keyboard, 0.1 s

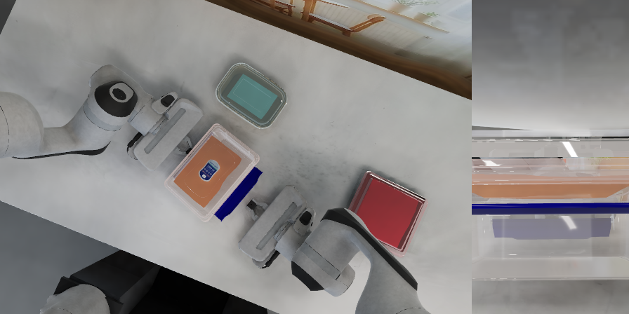R 38 948 -38, -73 29 62, 65 0 76, 0. L -121 942 98, 73 28 -63, 66 -1 76, 0. Camera 973, 0 100 9, 100 0 0

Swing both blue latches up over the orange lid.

R> d2 s2 L> a2 w2
